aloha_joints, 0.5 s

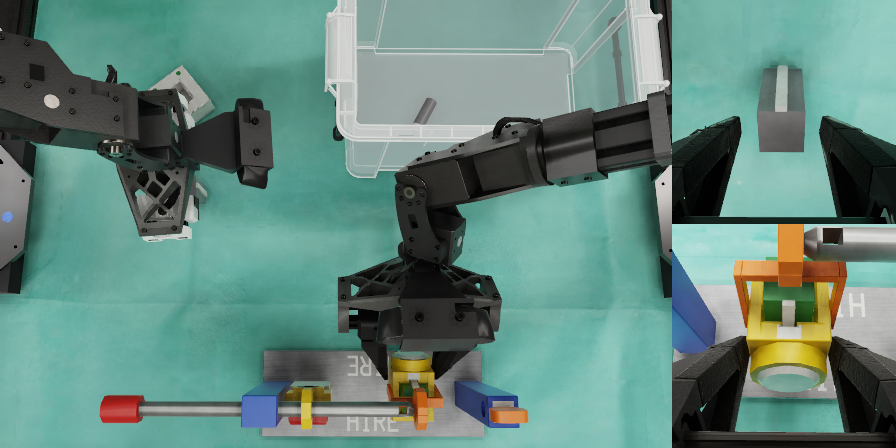R joints 1 24 17 -122 -66 57, -167 -72 91, -78 -1 -63, -1 100 1, 42. L joints 7 0 41 -1 49 2, 32 185 54, 0 0 -100, -100 -9 0, 44. Camera -132 2 687, 19 1 -98, 1 -100 -1
[0.121, 0.004, 0.711, -0.010, 0.847, 0.035, 0.68, 0.010, 0.416, 0.302, -2.123, -1.150, 0.988, 0.65]

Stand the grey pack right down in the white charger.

[0.121, 0.010, 0.714, -0.009, 0.839, 0.045, 0.18, 0.009, 0.425, 0.288, -2.131, -1.152, 1.008, 0.47]
